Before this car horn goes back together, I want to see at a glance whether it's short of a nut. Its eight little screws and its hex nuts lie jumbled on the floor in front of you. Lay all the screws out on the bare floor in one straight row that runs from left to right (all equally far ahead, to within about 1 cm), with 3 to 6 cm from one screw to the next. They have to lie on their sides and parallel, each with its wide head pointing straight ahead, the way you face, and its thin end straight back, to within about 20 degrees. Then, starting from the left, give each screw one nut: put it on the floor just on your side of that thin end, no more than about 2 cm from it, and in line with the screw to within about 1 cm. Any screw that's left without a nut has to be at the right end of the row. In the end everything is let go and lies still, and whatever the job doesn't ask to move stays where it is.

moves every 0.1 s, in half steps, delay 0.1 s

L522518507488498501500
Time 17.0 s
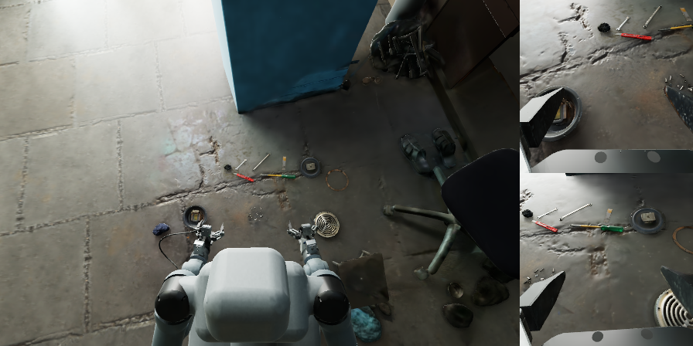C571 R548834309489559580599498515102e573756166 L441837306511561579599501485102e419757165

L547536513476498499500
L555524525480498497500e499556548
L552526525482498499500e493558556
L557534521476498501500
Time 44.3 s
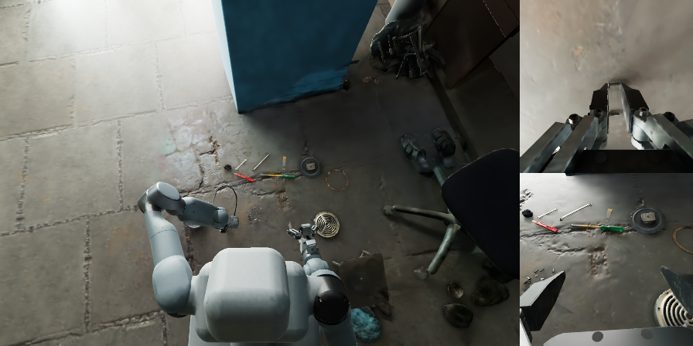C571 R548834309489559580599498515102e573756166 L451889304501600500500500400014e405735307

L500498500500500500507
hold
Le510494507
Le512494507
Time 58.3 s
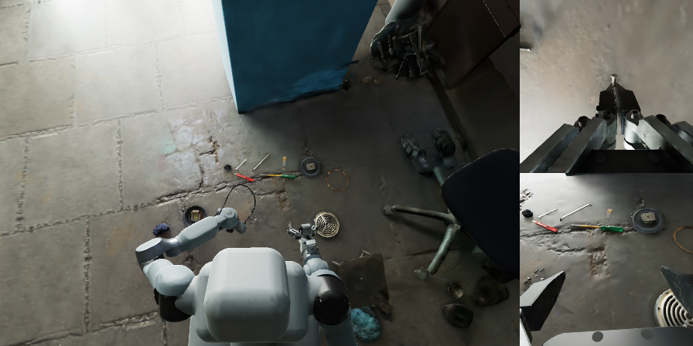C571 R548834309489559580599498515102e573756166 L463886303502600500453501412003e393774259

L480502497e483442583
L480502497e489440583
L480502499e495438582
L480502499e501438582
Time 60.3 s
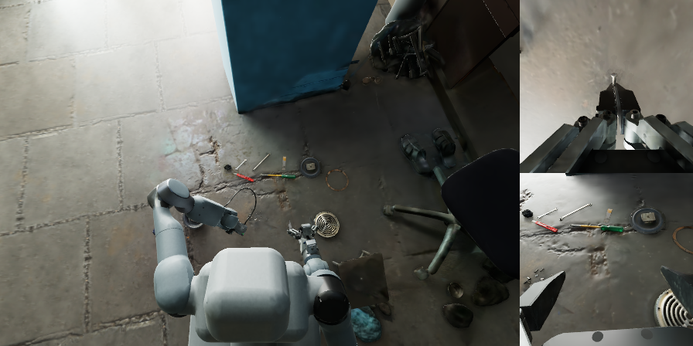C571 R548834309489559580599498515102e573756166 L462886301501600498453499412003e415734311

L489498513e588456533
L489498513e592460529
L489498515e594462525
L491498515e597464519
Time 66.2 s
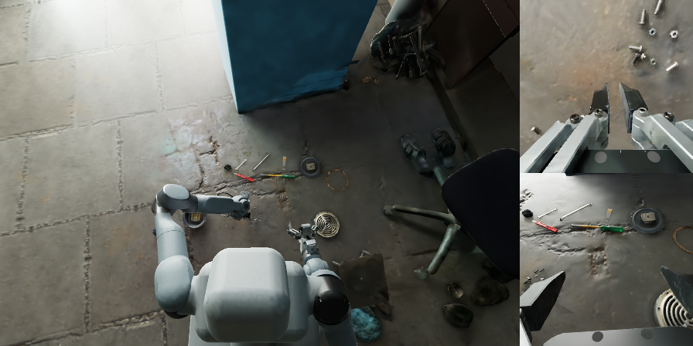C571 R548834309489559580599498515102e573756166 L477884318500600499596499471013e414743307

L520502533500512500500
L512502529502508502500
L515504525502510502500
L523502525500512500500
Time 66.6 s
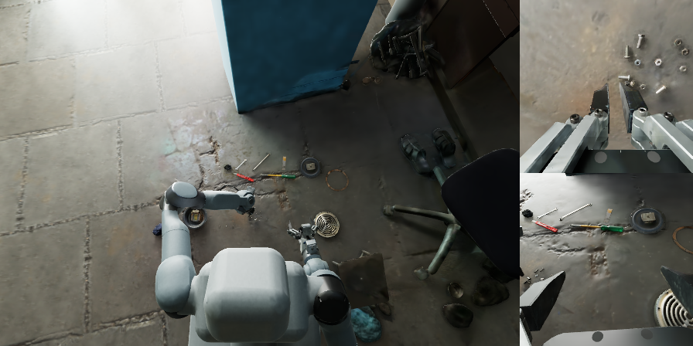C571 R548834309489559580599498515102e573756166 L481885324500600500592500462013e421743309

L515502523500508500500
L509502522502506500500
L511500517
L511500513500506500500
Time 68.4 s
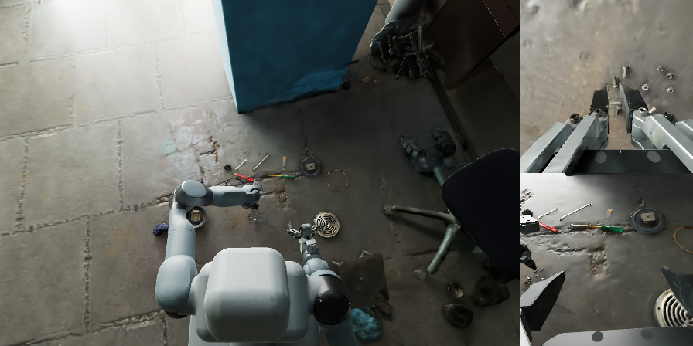C571 R548834309489559580599498515102e573756166 L487885331500600500589500455013e429743311

L500514494500478500500
L498516494500494500500
L498516498
L500518498
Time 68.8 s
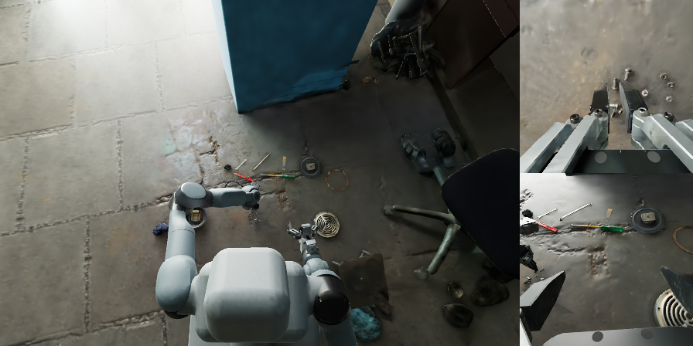C571 R548834309489559580599498515102e573756166 L487887330500600500594500465013e428746309

L500514498
L498508496
L498504498e494510494
L498504496
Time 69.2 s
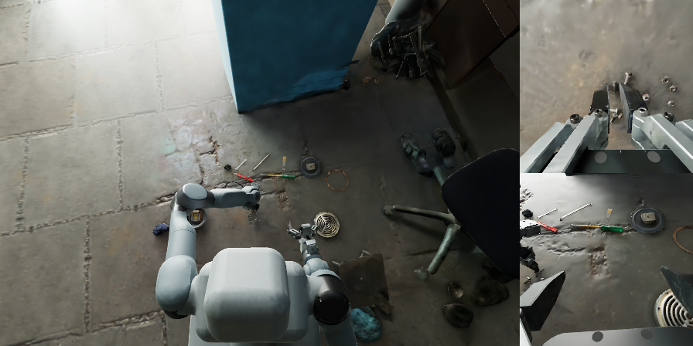C571 R548834309489559580599498515102e573756166 L487889331500600501594500465013e429747309

L498502496
hold
hold
L498502498500500500495
L498504500500500500495
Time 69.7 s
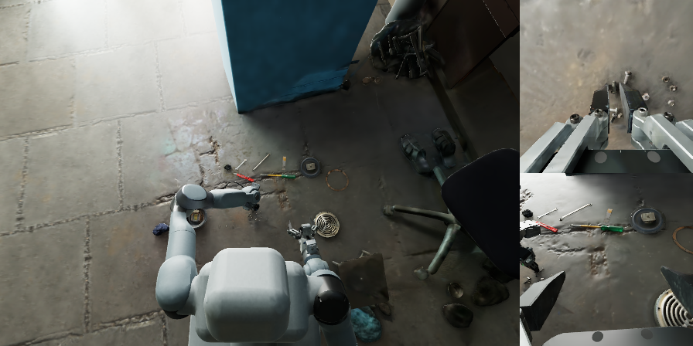C571 R548834309489559580599498515102e573756166 L487889330500600500594500465012e428748308

L500502500500500500495
L500502500500500500495
L500502500500500500495
hold
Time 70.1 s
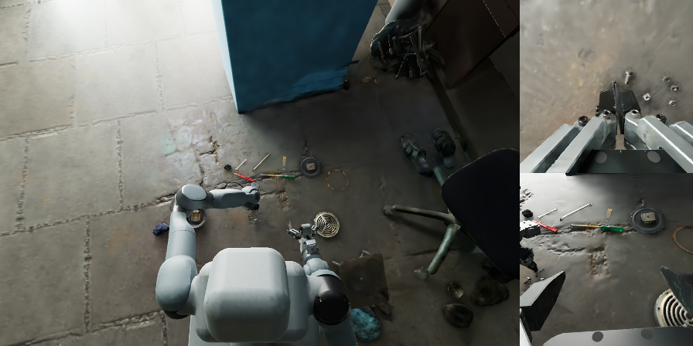C571 R548834309489559580599498515102e573756166 L487890330500600500594500465003e428748308

hold
L500480500
L500460500500500500507
L504466502500544498500
L508484504500590498500
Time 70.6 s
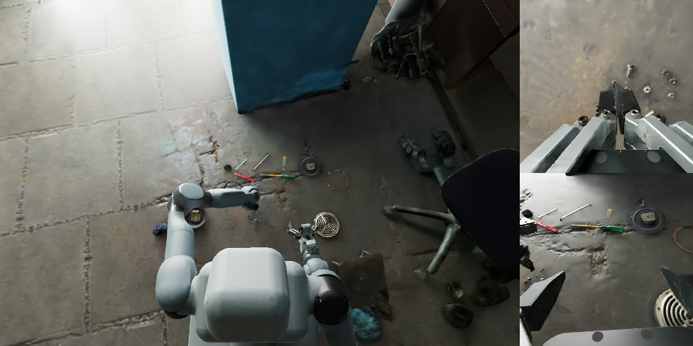C571 R548834309489559580599498515102e573756166 L486886330500600500591500459003e427745309

L498496496500606502500
L496496500500604502500
L492496502500604504500e568444526
L492498504500604504500e571448520
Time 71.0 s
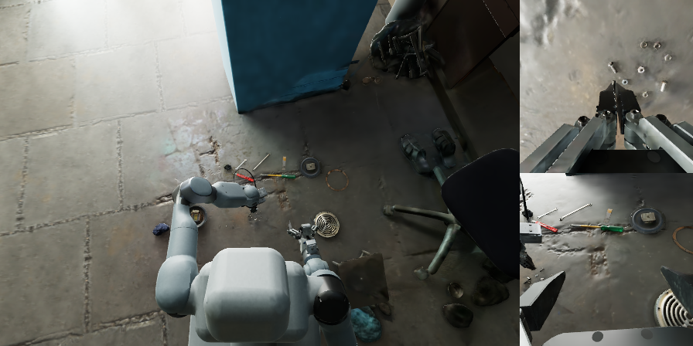C571 R548834309489559580599498515102e573756166 L488885329501600500539499408003e435737314

L490498507500606502500
L488498507502604502500
L490496505502602502500
L500496496498602500500
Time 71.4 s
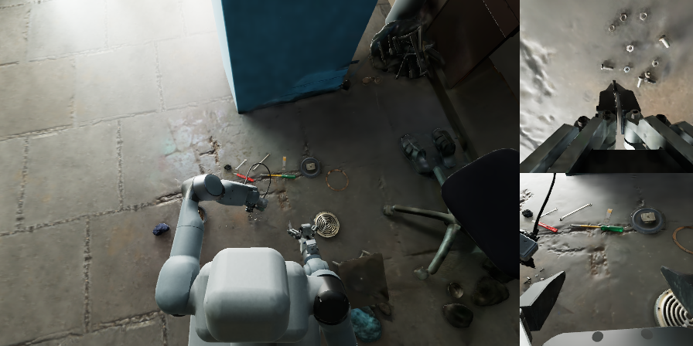C571 R548834309489559580599498515102e573756166 L487885330500600501463501407003e444731316

L500498498498604500500e492502498
L500498500500602500500e492504498
L484496473500568500500
L471492444498538500500
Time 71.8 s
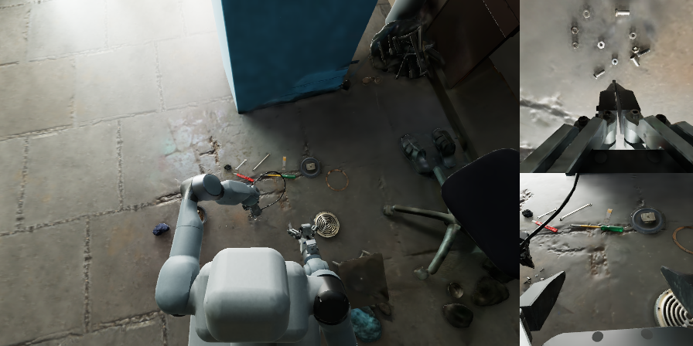C571 R548834309489559580599498515102e573756166 L486885330501600501410501456003e442730316

L464492438498526502500e458490502
L465496440500526502500e452500499
L468500432498526498500
L474502429496526498500
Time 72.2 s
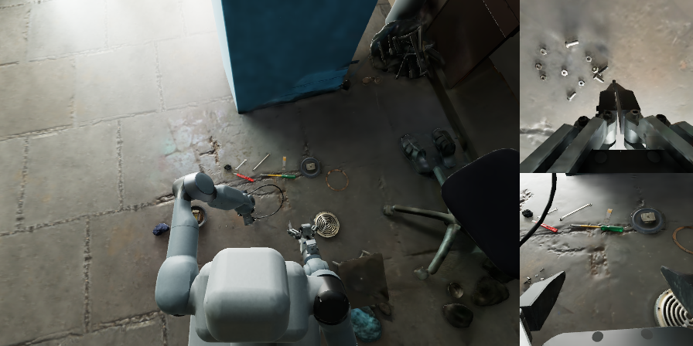C571 R548834309489559580599498515102e573756166 L479884320500600501403500477003e436729317

L469504446498522500500
L474504459500520500500e458516492
L474506463500516502500e449524487
L484506463498510500500
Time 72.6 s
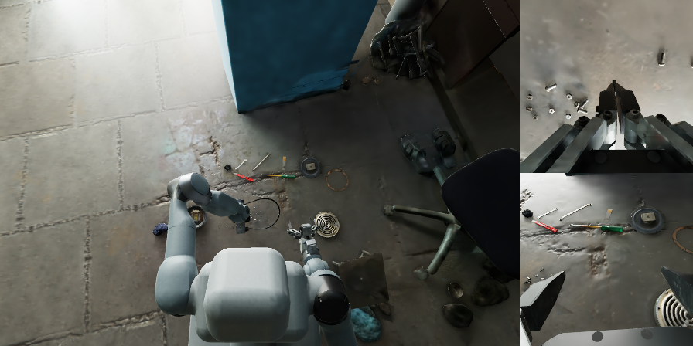C571 R548834309489559580599498515102e573756166 L473885310500600501400500493003e432729316

L496504470498510498500
L491502480500508500500e473514491
L491502486e465518488
L499506488
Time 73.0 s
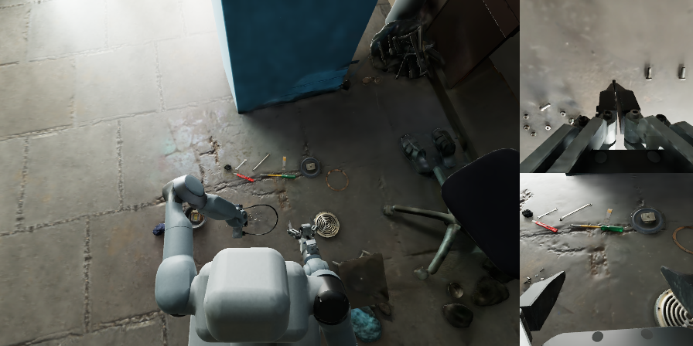C571 R548834309489559580599498515102e573756166 L470886305499600501400499500003e427732315

L506510496
L502514500
L504516500e481526487
L504512500e475526485
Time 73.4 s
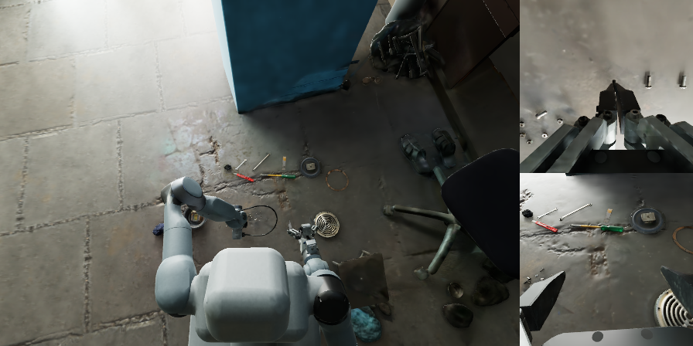C571 R548834309489559580599498515102e573756166 L471888304500600500400500500003e424735313

L502506498
L502500502
hold
hold
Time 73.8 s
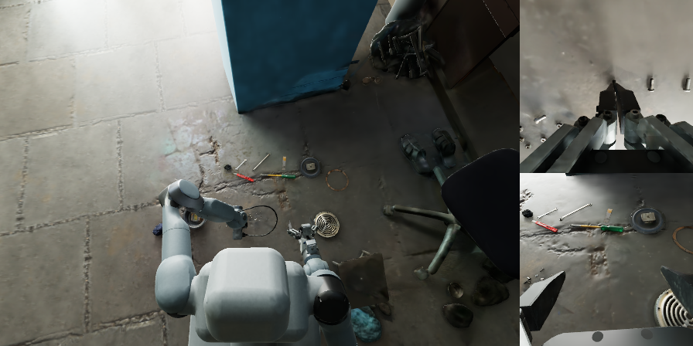C571 R548834309489559580599498515102e573756166 L471889304499600500400499500003e422738311

L502498502500500498514
L502496502500500498510
L500480500500500500507
L496466500e474484499
L517468525500514500500e494484504
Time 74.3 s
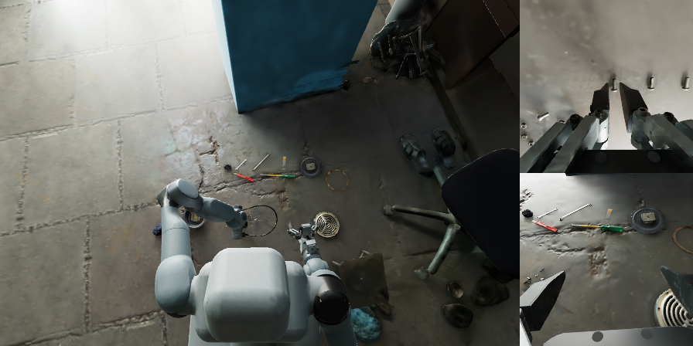C571 R548834309489559580599498515102e573756166 L471887304500600500400500500013e421737312

L534480542498524500500
L539486554502524500500
L518492537502512500500
L513500525502510500500e498510496
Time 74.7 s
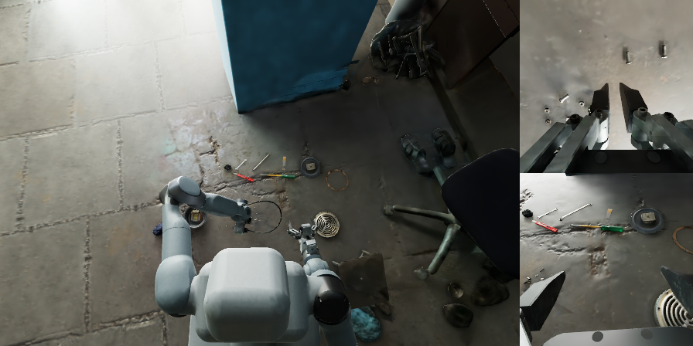C571 R548834309489559580599498515102e573756166 L476884311500600499401500513013e424735313

L515506523500514500500e498518492
L517506521500512500500
L513504521500508500500
L515504515500508500500
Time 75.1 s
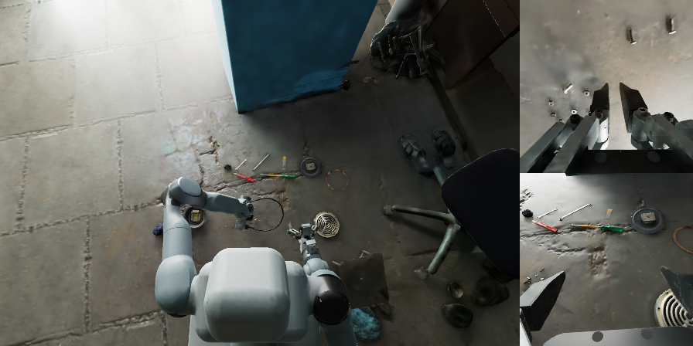C571 R548834309489559580599498515102e573756166 L479884315500600500402500521013e424737313

L509504516500506500500e494518492
L509504512500506500500e487522489
L507504510500504500500
L511502509500506500500
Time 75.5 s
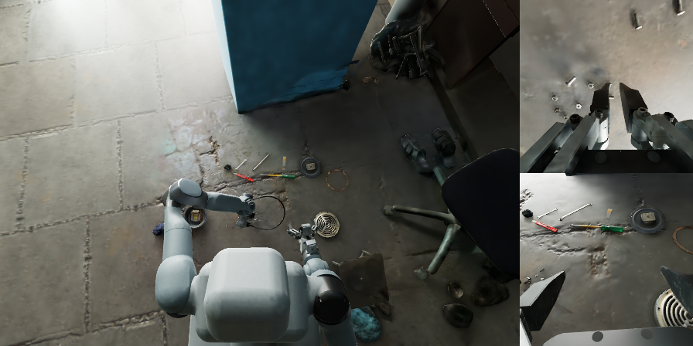C571 R548834309489559580599498515102e573756166 L481885318500600500403500526013e424739312

L508502508
L504500504500540500500e504500502
L500500500500576500500e512488507
L500500496500548500500
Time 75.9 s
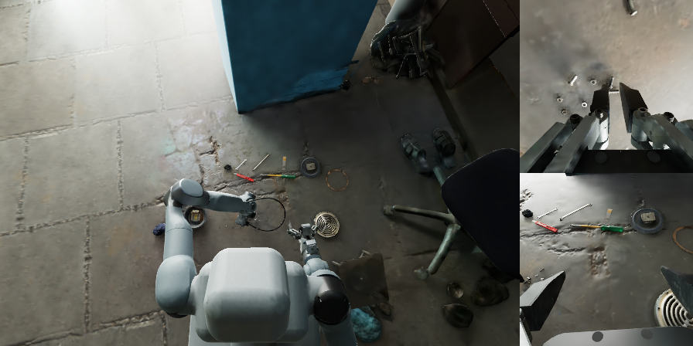C571 R548834309489559580599498515102e573756166 L482885319500600500411500546013e426739312

L496498498500512502500
hold
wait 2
L502502502500508500500
L506506506500516500500
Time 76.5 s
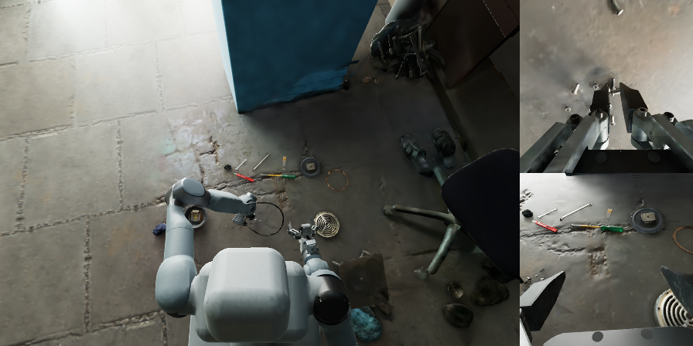C571 R548834309489559580599498515102e573756166 L482885319500600500419500558013e427738313

L504512506500512500500
L498514506e491524488
L496516502e483530485
L500518496
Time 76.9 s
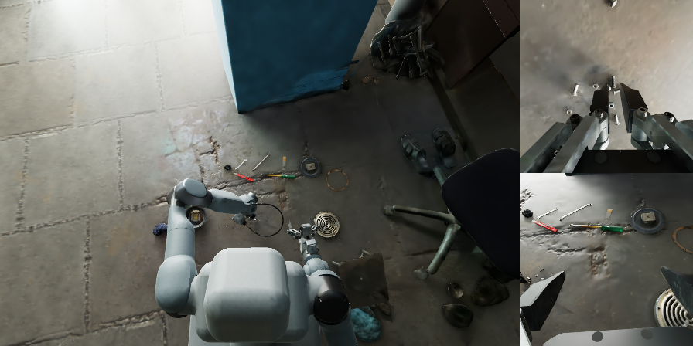C571 R548834309489559580599498515102e573756166 L483887320500600500423500564013e428740312

L502512500
L502506500
hold
hold
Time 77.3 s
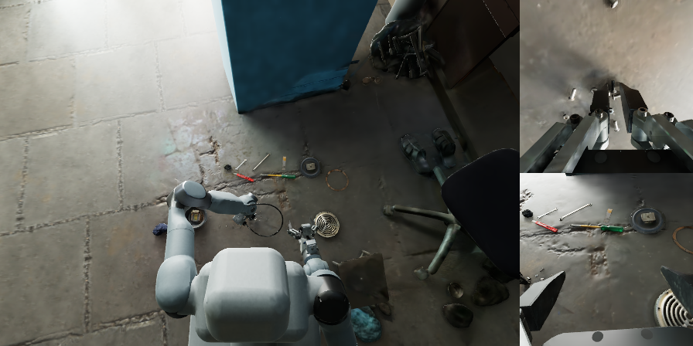C571 R548834309489559580599498515102e573756166 L483889320500600500423500563013e427742311

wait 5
L500502500500500500495
L500502500500500500495
L500502498500500500495
L500502498500500500495e494508496
L500502498500500500495
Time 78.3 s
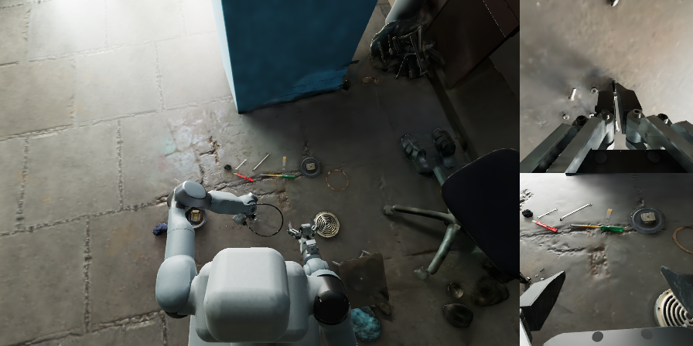C571 R548834309489559580599498515102e573756166 L483890320500600500423500564004e428743311

hold
hold
hold
L498480500500498500507
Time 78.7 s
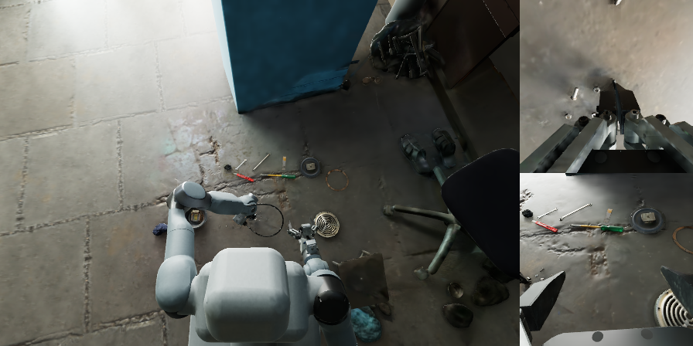C571 R548834309489559580599498515102e573756166 L483890320500600500423500563003e427743310

L498460500
L504466506500456500500
L506482506500412500500
L502494470500426498500
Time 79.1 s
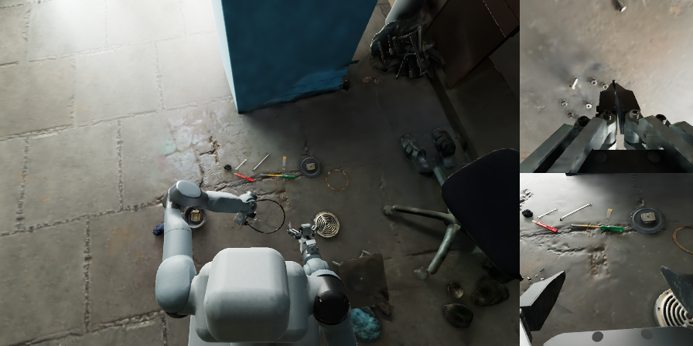C571 R548834309489559580599498515102e573756166 L482885320499600500410499544003e423742310

L499492442500456498500
L503492442498476498500
L505500454500482498500
L502506466502482498500
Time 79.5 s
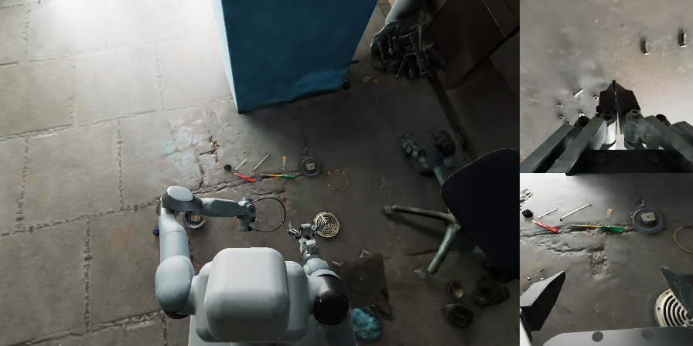C571 R548834309489559580599498515102e573756166 L481884311500600500401500513003e416747306

L500510462498484498500
L500506472498486500500
L501504480500488500500
L501502486500492500500
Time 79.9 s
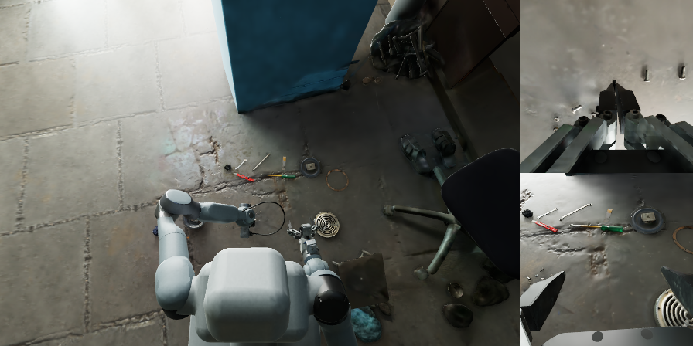C571 R548834309489559580599498515102e573756166 L481886305500600500400500502003e414750303

L502506492
L504510502
L504514504
L502514504
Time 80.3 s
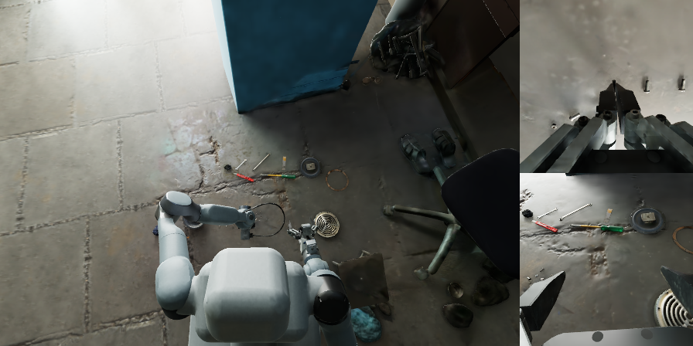C571 R548834309489559580599498515102e573756166 L480888303499600499400499499003e414751302

L502510504
L502506504
L502502504e496506494
Le494506494
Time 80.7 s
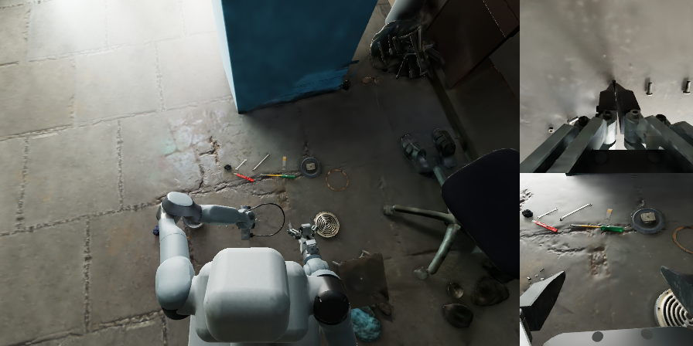C571 R548834309489559580599498515102e573756166 L481889303499600499400499499003e415753302

hold
hold
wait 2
L502498502502500498514
L500496502502500500510
